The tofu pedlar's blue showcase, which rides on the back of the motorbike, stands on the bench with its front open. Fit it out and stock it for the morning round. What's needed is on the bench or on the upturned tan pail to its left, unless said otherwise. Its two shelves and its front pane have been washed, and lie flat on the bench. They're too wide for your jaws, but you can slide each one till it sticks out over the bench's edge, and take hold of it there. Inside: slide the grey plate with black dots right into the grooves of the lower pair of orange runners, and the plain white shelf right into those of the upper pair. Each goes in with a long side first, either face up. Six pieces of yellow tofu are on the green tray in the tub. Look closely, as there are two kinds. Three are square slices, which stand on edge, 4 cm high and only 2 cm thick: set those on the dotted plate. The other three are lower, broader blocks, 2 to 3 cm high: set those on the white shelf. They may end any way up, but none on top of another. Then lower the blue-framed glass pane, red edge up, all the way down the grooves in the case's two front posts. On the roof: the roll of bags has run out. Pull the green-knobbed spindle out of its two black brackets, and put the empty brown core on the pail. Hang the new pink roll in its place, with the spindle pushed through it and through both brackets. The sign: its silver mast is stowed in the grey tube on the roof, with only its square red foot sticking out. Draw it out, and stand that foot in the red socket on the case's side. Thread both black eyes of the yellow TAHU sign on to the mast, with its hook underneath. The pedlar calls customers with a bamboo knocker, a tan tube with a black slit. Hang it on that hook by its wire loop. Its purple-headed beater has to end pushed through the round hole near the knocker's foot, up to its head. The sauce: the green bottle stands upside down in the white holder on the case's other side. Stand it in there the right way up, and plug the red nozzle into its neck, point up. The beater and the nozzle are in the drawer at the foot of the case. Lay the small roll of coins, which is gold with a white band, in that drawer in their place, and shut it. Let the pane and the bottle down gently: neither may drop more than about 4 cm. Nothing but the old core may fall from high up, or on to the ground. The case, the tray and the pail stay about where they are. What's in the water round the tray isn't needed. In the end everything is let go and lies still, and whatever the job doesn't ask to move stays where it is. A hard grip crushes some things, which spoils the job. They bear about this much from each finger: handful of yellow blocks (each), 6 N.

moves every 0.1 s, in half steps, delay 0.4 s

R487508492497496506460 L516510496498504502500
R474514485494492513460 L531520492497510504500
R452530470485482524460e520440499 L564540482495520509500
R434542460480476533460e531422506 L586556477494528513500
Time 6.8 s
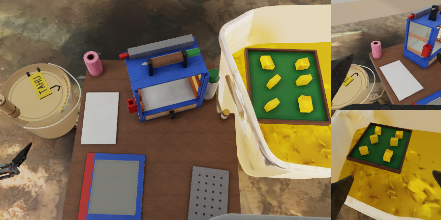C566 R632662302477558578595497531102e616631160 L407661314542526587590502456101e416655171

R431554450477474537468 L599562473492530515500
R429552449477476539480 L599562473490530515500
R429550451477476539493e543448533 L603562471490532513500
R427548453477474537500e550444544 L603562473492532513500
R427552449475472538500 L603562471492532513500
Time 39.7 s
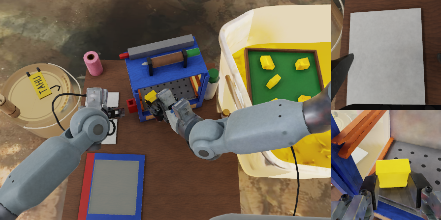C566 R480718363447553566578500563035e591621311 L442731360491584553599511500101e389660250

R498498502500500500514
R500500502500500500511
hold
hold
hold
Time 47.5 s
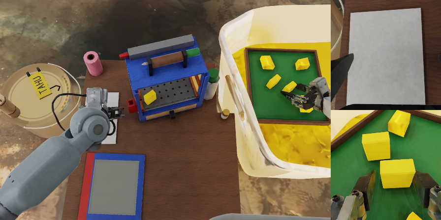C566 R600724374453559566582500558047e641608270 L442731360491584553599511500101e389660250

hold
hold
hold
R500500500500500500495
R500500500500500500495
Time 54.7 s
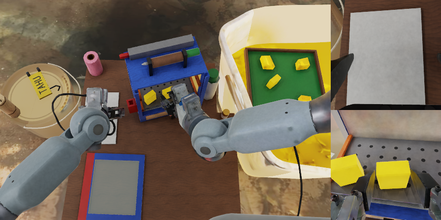C566 R496718368465559573590501543049e595618310 L442731360491584553599511500101e389660250

R535448415e534454486
R553434439498500500513e555440471
R566424463498500498513
R581422490500500498509
R582426496
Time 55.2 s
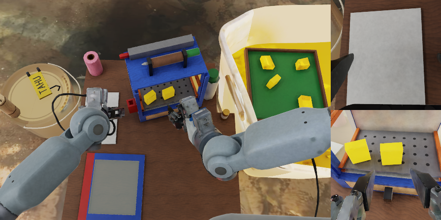C566 R502710353465559573591501543049e602612307 L442731360491584553599511500101e389660250

R596440508502498500500
R601450513e608464381
R611460520500500500500e604480370
R610464522500498500500
R612474522502498500500
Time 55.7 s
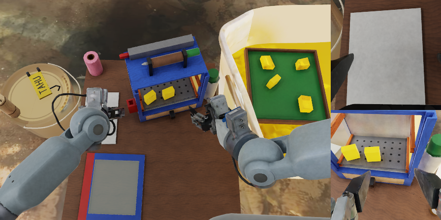C566 R520693347465560572590500544060e621597293 L442731360491584553599511500101e389660250

R616484522502498500500
R619498517500496500500
R621504517500496500500
R619516515500496500500
R617522515502496500500e519556409
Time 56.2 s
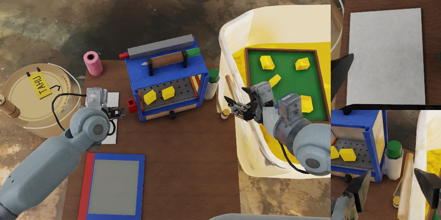C566 R546685351461560570588501548060e643594262 L442731360491584553599511500101e389660250

R608534525502496500500e510536452
R599542534500496500500
R582554546500494498500
R574566555500494498500
R560578561498492496500
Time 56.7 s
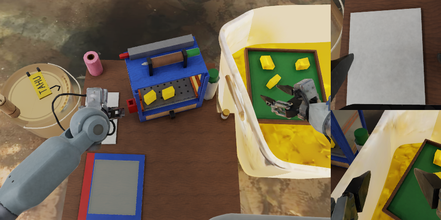C566 R572688353456559568584501554060e651602237 L442731360491584553599511500101e389660250

R555584568498494496500
R542570561500494498500
R539560550e477528570
R528540533500498498500
R517524524
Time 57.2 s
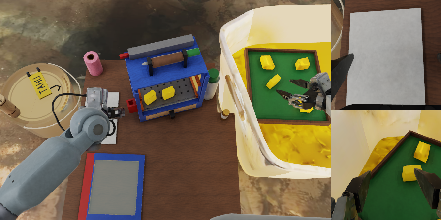C566 R588702366451559564580501560060e648600250 L442731360491584553599511500101e389660250

R508510513
R503504506
hold
hold
hold
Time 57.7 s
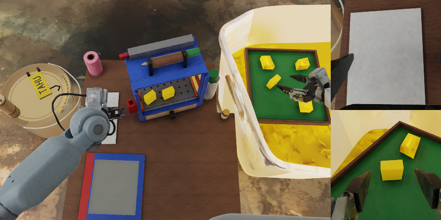C566 R594713375449559563578500563060e644603265 L442731360491584553599511500101e389660250

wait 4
R495508505
R489518511
R484532516
R484540520
R484542520498500498495
R488540518498500498495
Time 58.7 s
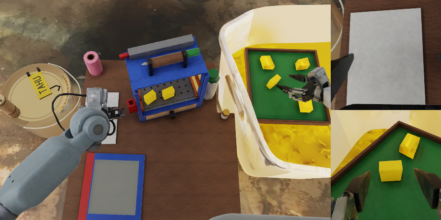C566 R593714376449559563578500563060e643604267 L442731360491584553599511500101e389660250

R492528515500500500495
R497520508
R501510504500500498495
R500504502500500498495
R500500500500500500495
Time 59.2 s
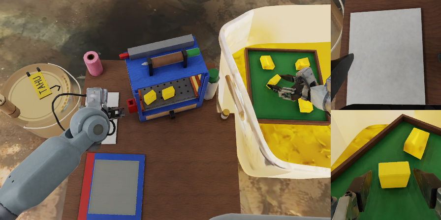C566 R589723381449559562578501563057e638609275 L442731360491584553599511500101e389660250

R502500500500500500495
R502500500500500500495
R502500500500500500495
R500500500500500500495
R500500500500500500495
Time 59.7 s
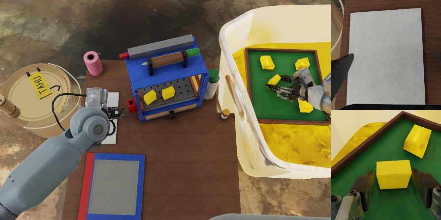C566 R589724381449560562578500563051e637610277 L442731360491584553599511500101e389660250

R500500500500500500495
hold
hold
hold
hold
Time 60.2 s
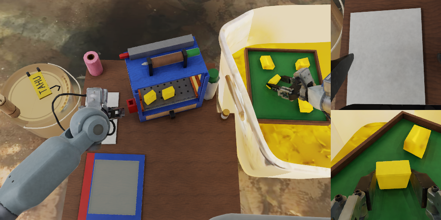C566 R589724381449559562578500563043e637610277 L442731360491584553599511500101e389660250

hold
R500500500500500500495
R500500500500500500495
R500500500500500500495
R500500500500500500495
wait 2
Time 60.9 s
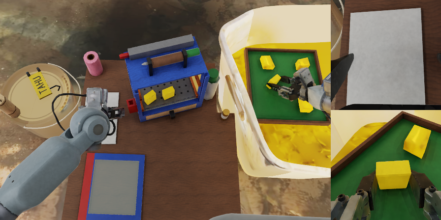C566 R589724381449559562578500563039e637610277 L442731360491584553599511500101e389660250

hold
hold
hold
R502480498
R503460496
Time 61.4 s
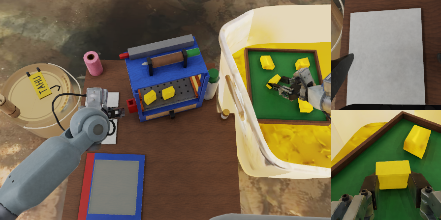C566 R589724381449559562578500563035e637610277 L442731360491584553599511500101e389660250

R505438495
R503428492
R501440494
R498458496
R498482496
R500494498e507504489
Re505506493
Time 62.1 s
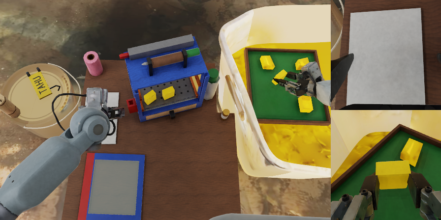C566 R590713380450560563578500563035e641604271 L442731360491584553599511500101e389660250

hold
hold
hold
R491484491496508501500
R484470484492516499500
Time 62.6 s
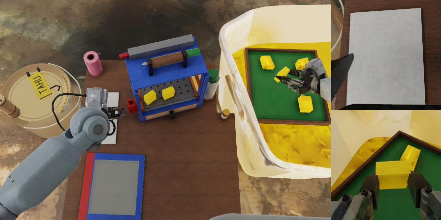C566 R590709380449560562578500563035e643602267 L442731360491584553599511500101e389660250

R466436470488528500500
R452412458484538498500
R429400453484540500500
R420400454486536500500
R412414459492530499500
R407426466496524499500e485478528
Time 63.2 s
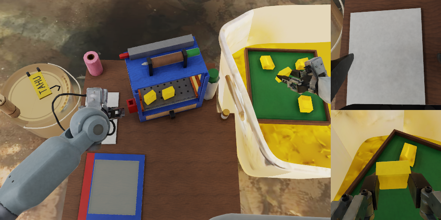C566 R589703376462566565588503548035e645598261 L442731360491584553599511500101e389660250

R393446467500518498500e473478556
R386456474504514499500
R383478469506506499500
R387488470510500499500
R392512461514492500500
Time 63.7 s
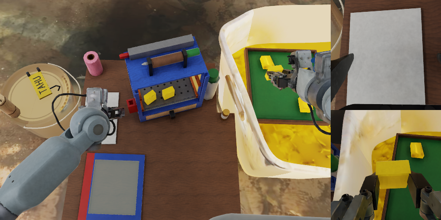C566 R571683367484573567598506517034e644592260 L442731360491584553599511500101e389660250

R396526459516484500500
R405552448518476502500
R412564445524472501500
R425584447518474500500
R428592457514476500500e453586560
